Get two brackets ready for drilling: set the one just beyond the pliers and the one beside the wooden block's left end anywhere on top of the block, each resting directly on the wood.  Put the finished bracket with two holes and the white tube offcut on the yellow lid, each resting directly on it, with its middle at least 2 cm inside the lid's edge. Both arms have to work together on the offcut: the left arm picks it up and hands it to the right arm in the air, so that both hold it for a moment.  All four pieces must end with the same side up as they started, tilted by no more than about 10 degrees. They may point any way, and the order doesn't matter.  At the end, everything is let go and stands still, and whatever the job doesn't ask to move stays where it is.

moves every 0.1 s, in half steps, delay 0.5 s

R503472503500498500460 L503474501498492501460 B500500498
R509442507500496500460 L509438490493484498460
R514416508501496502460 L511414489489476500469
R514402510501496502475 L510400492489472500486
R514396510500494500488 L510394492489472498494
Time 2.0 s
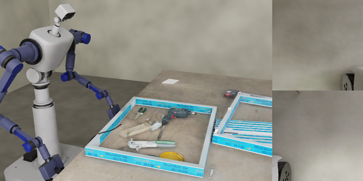C520 R382784608538591485463500407082e276687646 L461782804539591484463499407082e356687849 E500546

R515398511501494502495 L508396493489472500500
R515398511499494503500 L511396494489470500500
R516396509 L512396493487470499500
R516396509500494500500 L511394494487470499500
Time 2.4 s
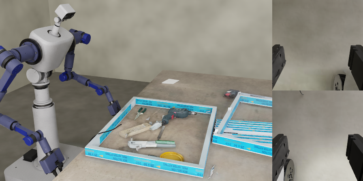C520 R384771610538592487465501406037e275687645 L462770805540591486477495403044e352687846 E500546

R517396511501494502500 L511394494489470500500
R517396511501494502500 L512394493489470500500
R517396511500494500500 L513394495489470498500
R516396509500494500500 L511394496489470498500
